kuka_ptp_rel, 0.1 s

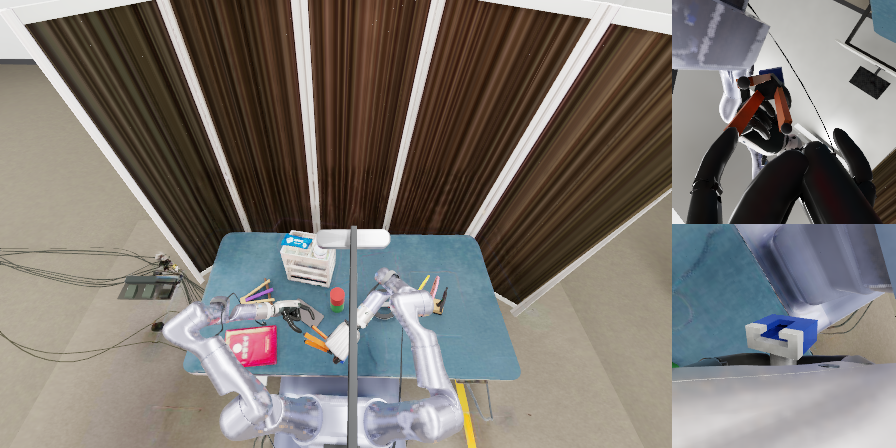R joints 106 -78 -27 -65 46 -96 193, 195 18 236, -14 3 -99, -86 49 13, 17, tips -12 98 109, -31 110 139, -31 74 86, -43 74 67, -58 71 57. L joints -59 -56 12 -85 129 53 247, 294 142 223, -51 -86 6, 75 -48 -46, 76, tips 26 81 134, 44 142 146, 34 77 77, 47 83 63, 62 81 51. Camera -63 18 1289, 62 2 -79, 3 -100 0

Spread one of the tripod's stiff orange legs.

R: PTP_REL {A1 0.06, A2 0.10, A3 0.13, A4 -0.21, A5 0.51, A6 0.03, A7 1.07}
R: GRIP(0.0)
L: PTP_REL {A1 -0.11, A2 0.00, A3 0.04, A4 0.00, A5 -0.02, A6 -0.04, A7 -0.07}
L: GRIP(72.9)
